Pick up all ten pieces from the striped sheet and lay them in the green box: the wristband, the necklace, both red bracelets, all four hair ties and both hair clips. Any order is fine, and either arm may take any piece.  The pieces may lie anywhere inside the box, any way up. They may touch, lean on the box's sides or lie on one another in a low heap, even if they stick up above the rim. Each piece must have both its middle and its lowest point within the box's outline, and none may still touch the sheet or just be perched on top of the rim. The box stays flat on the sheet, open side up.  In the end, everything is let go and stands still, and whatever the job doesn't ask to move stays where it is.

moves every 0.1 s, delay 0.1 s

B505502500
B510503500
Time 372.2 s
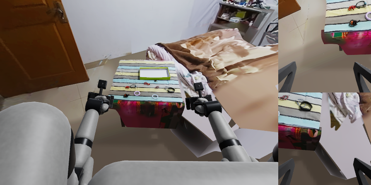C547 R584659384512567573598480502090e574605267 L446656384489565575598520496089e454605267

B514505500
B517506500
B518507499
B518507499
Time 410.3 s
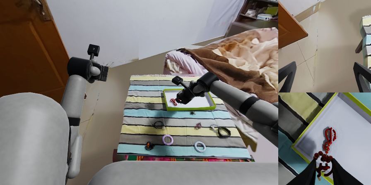C546 R558650380476591534578498563024e592571288 L446605386489565575598521496089e447596275

R516509518503511505500
R518510516502511504500
R510513509501506502500
R503514506
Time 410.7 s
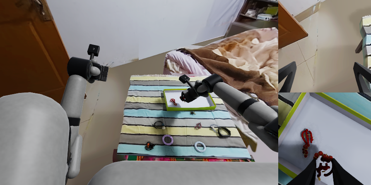C546 R565655386476588540585500552024e589574289 L446605386489565575598521496089e447596275

R500513504501501501500
R501510503
R500508503500501502500
R500507503
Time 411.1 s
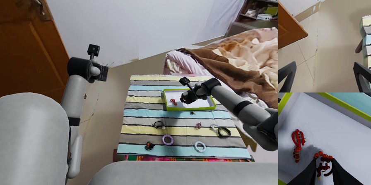C546 R566659387476588541586500550024e586575290 L446605386489565575598521496089e447596275

R499506503
R499505503
R500504504501501501500
R500503503
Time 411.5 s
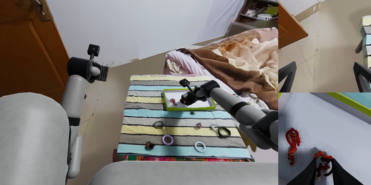C546 R567662388476588541587501550024e585576291 L446605386489565575598521496089e447596275

R499500502500500501514
R499500501500500500514
R499499501500500500509
R499499501
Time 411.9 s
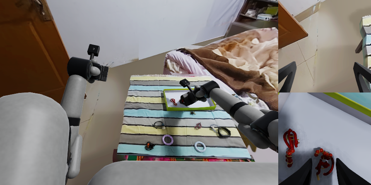C546 R567662388476588541587501550037e584576291 L446605386489565575598521496089e447596275

R499499501
hold
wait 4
R502486498
R503472496
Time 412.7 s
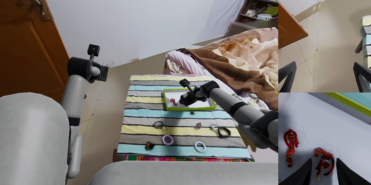C546 R565658387473587541587503550037e588574290 L446605386489565575598521496089e447596275

R521470483496497495500
R535475468491494491500
R537485465491493491540
R533492469493494493540
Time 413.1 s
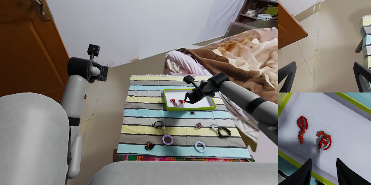C546 R573649378479592532583500556052e597569286 L446605386489565575598521496089e447596275

R528498469492494494535
R527500468492494494516
R528499470493495494506
R529500471493495494500
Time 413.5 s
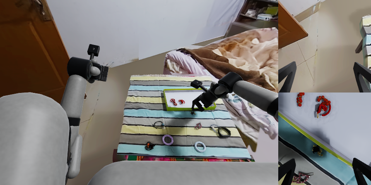C546 R583649366483596521578500563087e605562281 L446605386489565575598521496089e447596275

R529502469492494493500
R528503469493494493500
R527502471493494494500
R528503470493494494500
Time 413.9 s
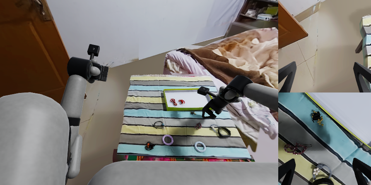C546 R593650353490599510572500569087e609555277 L446605386489565575598521496089e447596275

R527503472494494494500
R524504474494495495500
R516503482496497497500
R512503486497498498500
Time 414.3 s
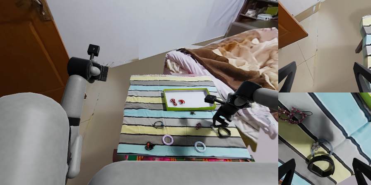C546 R602652343497600502568501573087e612551274 L446605386489565575598521496089e447596275

R510505486498498499500
R512506485
R511505487499499499500
R509506488
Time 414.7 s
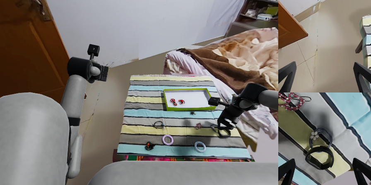C546 R606652340498600501567501575087e614549272 L446605386489565575598521496089e447596275

R506506489
R506505491499499499500
R506505491
R505506491
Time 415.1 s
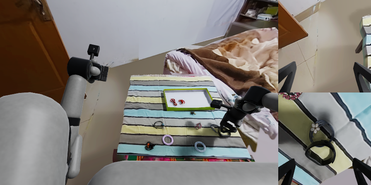C546 R607653338498600500566501575087e614548271 L446605386489565575598521496089e447596275

R507505490
R505504492
R502503495
R500503497
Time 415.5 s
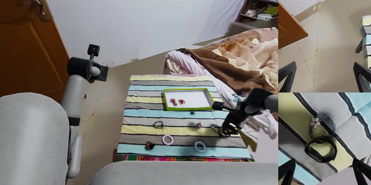C546 R609653337499600500566501575087e615548270 L446605386489565575598521496089e447596275

R500503497
R500503497
R500503497
R500502497
R501501498
hold
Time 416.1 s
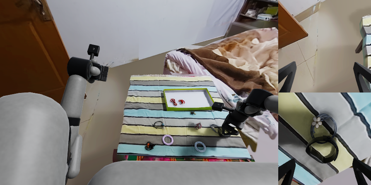C546 R609654336499600500566501575087e615548270 L446605386489565575598521496089e447596275

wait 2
R502509499499499499500
R502515498
R501517496
R497514498
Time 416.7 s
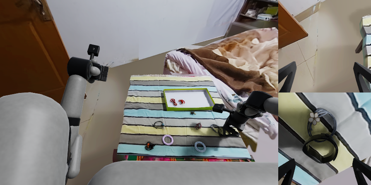C546 R610658334500600499565501576087e614550270 L446605386489565575598521496089e447596275

R500511501
R500509503
R499509503
R499507503
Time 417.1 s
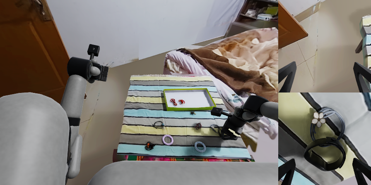C546 R609662333499600498565502576087e613552270 L446605386489565575598521496089e447596275

R500507503
R501507504
R500504504501500500495
R500501504501500500495
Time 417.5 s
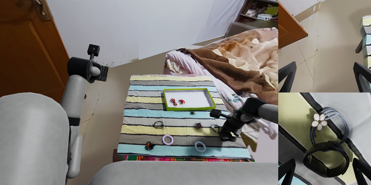C546 R609664333499600497565502576085e613554271 L446605386489565575598521496089e447596275

R501500505501500500492
R500499505501500500492
R501499504501500500492
R500499504501500500492
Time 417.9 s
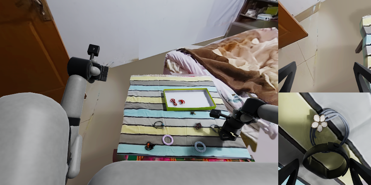C546 R609664333499600498565502576073e613554271 L446605386489565575598521496089e447596275

R500500503501500500492
R500501502500500500492
R500501501500500500492
R500500500500500500492
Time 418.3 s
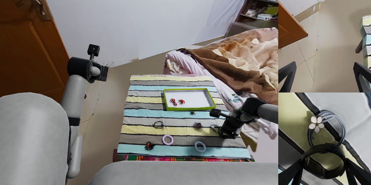C546 R609664334499600499565501576059e613554271 L446605386489565575598521496089e447596275

R500500500500500500492
R501501500500501500492
R500501500500500500492
R500500500500500500492
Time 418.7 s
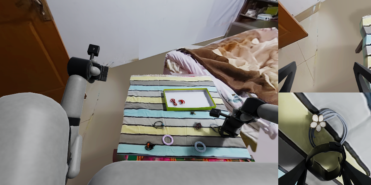C546 R609664334499600499565501576047e613554271 L446605386489565575598521496089e447596275

R500501499500500500492
R500501499500500500492
R500501499500500500492
R500501499500500500492
